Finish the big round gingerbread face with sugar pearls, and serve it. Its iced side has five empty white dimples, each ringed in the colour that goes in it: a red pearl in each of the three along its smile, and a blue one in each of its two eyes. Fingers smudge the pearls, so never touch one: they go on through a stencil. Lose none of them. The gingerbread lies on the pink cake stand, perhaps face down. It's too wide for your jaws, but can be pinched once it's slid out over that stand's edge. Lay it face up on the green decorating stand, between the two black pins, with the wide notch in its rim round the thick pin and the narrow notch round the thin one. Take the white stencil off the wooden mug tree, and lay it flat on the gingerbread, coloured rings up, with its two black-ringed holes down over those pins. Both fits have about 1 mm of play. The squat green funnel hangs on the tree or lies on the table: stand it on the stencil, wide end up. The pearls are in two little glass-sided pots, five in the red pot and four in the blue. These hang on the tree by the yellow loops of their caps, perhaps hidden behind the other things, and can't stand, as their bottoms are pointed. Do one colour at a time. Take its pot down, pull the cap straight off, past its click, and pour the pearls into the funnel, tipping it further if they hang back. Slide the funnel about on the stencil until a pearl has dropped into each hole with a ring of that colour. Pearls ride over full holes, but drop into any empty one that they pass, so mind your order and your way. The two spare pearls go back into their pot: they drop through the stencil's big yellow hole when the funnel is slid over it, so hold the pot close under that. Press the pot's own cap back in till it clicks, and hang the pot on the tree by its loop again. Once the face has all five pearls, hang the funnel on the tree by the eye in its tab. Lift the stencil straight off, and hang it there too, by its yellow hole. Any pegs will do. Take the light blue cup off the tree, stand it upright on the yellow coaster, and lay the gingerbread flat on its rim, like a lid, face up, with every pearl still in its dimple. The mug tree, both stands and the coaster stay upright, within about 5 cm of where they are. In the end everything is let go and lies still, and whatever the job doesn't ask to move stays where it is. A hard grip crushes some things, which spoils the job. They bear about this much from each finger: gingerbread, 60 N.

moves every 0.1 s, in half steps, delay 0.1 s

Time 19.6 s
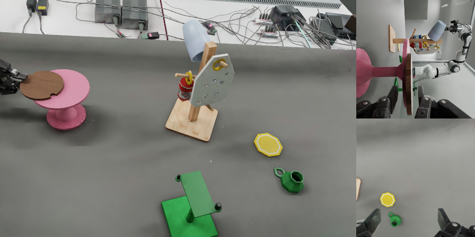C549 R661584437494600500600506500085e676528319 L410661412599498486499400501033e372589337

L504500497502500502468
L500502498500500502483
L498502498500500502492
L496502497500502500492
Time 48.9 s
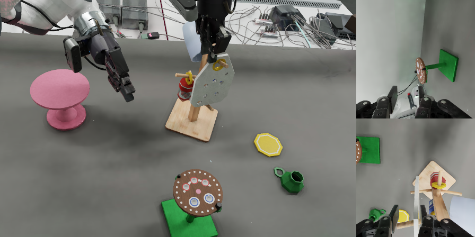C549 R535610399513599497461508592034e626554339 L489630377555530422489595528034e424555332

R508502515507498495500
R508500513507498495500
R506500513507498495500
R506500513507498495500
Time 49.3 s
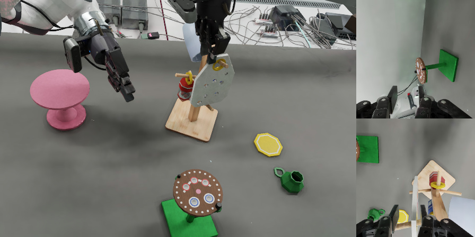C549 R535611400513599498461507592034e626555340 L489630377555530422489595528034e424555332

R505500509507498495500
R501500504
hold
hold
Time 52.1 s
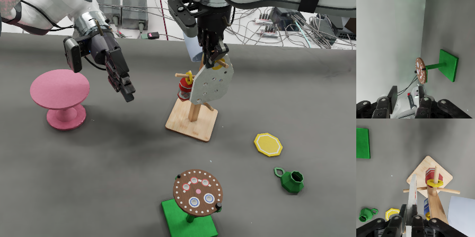C549 R538619403514599502460504592009e629551338 L489630377555530422489595528034e424555332

R499518490494500499491
R499518490494500497491
R499518490
R499518490
R499518490
R499518490
R500508488
R502500488
R508494473
R514488457
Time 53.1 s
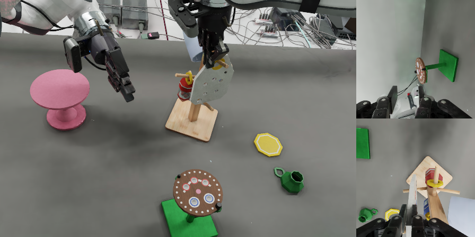C549 R538619403514599503460503592008e629551338 L489630377554530422489595528034e424555332

R520482442
R527478435
R521478446
R520478452498506500491
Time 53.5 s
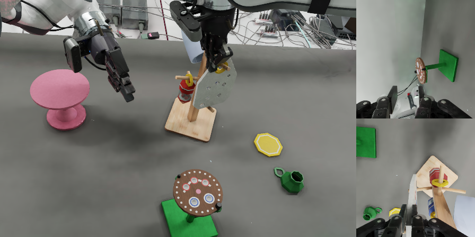C549 R540617397515599502458505591008e632548336 L489630377554530422489595528034e424555332

R518482458498508502491
R513486459498508502491
R510488467498508502491
R508486473500508502491
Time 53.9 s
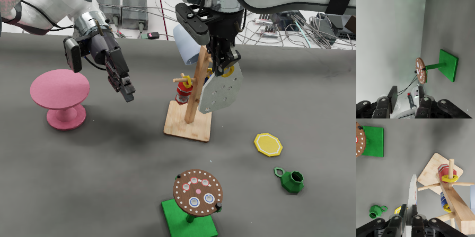C549 R542615392515599501457506590008e635543332 L489630377554530422489595528034e424555332

R503484480500508502491
R500480482501508504491
R498478482501508504491
R498478482501508504491
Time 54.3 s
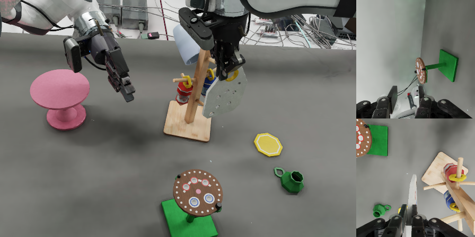C549 R544615388516599500457507590008e637541330 L489630377554530422489595528034e424555332

R496478483499508504491
R493480489499508504491
R491482495501508504491
R490484497501508504491
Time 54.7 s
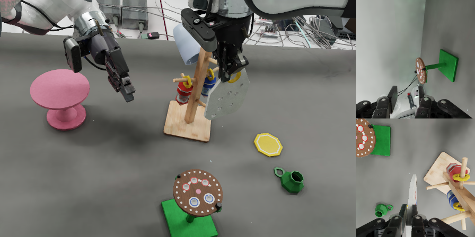C549 R545615386516599500457507590008e639540329 L489630377555530422489595528034e424555332

R490484499501508504491
R490486499499506504491
R492488499
R494492501
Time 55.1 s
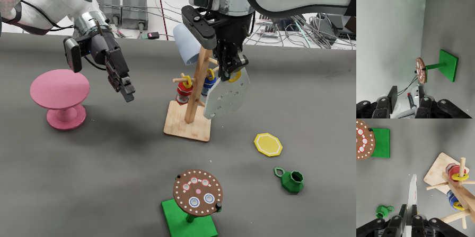C549 R545613386515599500459506591008e639540329 L489630377555530422489595528034e424555332

R496496503
R496498503
R496500503
R496500503
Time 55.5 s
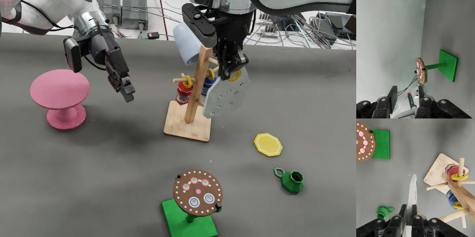C549 R545612386514599500460505592008e639539329 L489630377555530422489595528034e424555332

R497502504
R498502502
R498504502
R498504502
R498504502
hold
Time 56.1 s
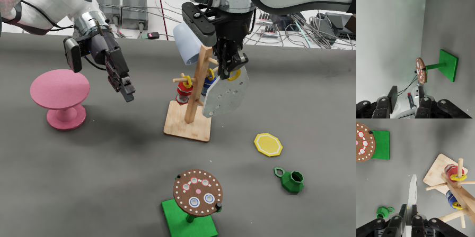C549 R544612386514599500460505592008e639540329 L489630377555530422489595528034e424555332

hold
hold
hold
hold
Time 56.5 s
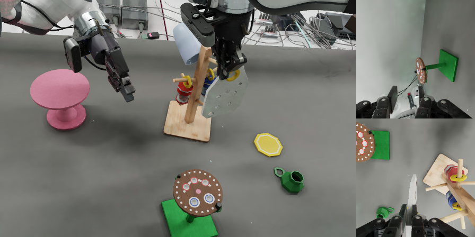C549 R544613386514599500460506592008e639540329 L489630377555530422489595528034e424555332

hold
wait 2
R508498487503508492491 L515500494496496497500
R515496476504518486491 L530498486493492495500
R526494453507534475491 L558498473487484492500
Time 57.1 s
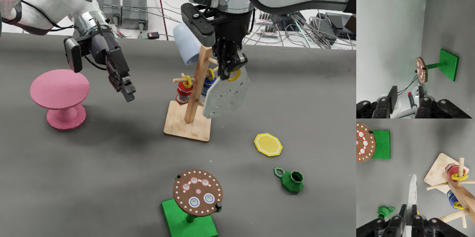C549 R545612385516599499462507592008e638540329 L490629377555529422490595528034e424555332

R532492440511544465491 L580502460481478491500
R539490432514552457491 L606504447475470491500
R541490435516556454491 L621502437471466488500
R544492439519558450491 L622500433469464488500
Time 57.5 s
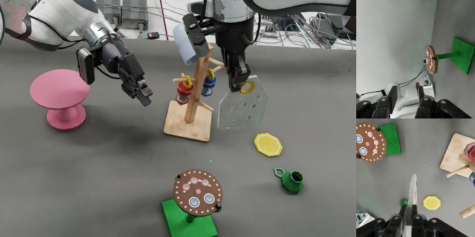C549 R550611375529596494482512598008e636541328 L500628375563519425493598519034e426554331

R544492443521558450491 L616498432471466490500
R543492445521558448491 L593500437476472495500
R542490443519558450491 L576500443482478498500
R538488442515560449491 L557498451490486501500
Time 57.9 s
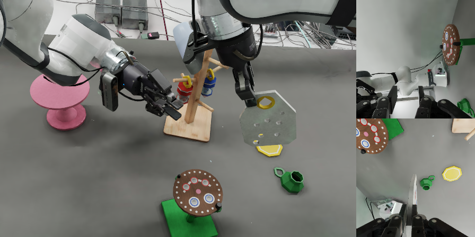C549 R559609361552584486519505598008e629546327 L521628366576501435501600502034e429551328

R534486440510562451491 L544498457496490503500
R531484446508562451491 L526500469499494504500
R529482449506560450491 L515500480501496504500
R528480455503560448491 L506502489
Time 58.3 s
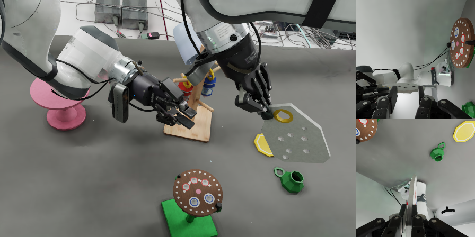C549 R565606350566569470548492587008e622552329 L527628361578498438501600498034e431549326

R526478459501560448491 L503502492
R524476467499560447491 L503504494
R526474473499560447491 L503504492
R527472479495560447491 L503502492
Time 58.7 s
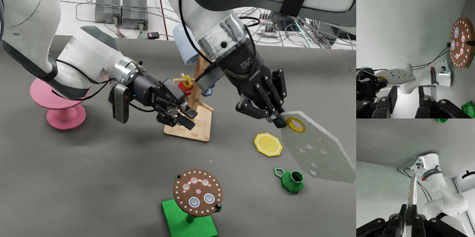C549 R569602342570549448568477569008e619558334 L528628360579499438501600499034e431549325

R528468484493560447491 L501498494
R530466484489560446491 L498496498
R532466484487560444491 L498496502
R531470482485560444491 L497498504
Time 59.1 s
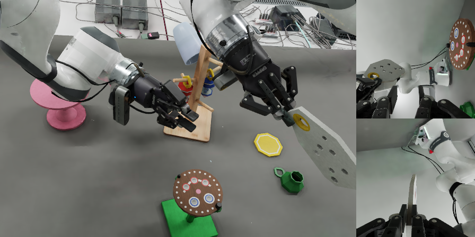C549 R571597340563532429577463551008e621559339 L528628359579500439499600499034e431548324

R529470480485560444491 L497500504
R523478479485562442491
R515488480487562442491
R500506482490564440491
